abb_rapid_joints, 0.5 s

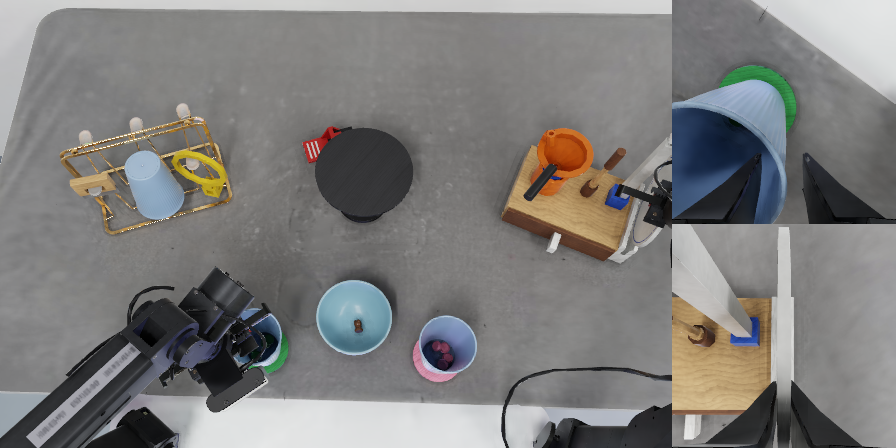R joints -22 85 76 -49 1 1, 345 -451 180, 45 -21 -87, -40 -92 2, 6. L joints -37 64 49 -67 3 109, 143 182 101, 7 -11 -99, -55 83 -13, 23. Camera -2 2 976, 37 3 -93, 2 -100 -2
T_ROB_R: MoveAbsJ [-22.1,85.3,76.0,-49.0,0.6,1.0], vmax, fine, tool0;
T_ROB_R: g_MoveTo 5.7;
T_ROB_L: MoveAbsJ [-36.6,63.6,48.7,-67.3,2.6,109.3], vmax, fine, tool0;
T_ROB_L: g_MoveTo 23.4;

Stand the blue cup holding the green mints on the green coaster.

T_ROB_R: MoveAbsJ [-22.2,85.3,69.8,-42.8,0.5,0.7], vmax, fine, tool0;
T_ROB_R: g_MoveTo 0.0;
T_ROB_L: g_MoveTo 23.7;
